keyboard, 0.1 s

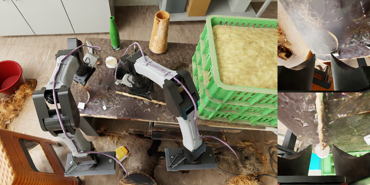R 59 775 406, 17 98 -7, 32 1 95, 45. L -289 735 460, -7 96 29, 86 20 -46, 34. Camera 850, 0 88 48, 100 0 0

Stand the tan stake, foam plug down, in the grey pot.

R> d3 f8 s3 x1
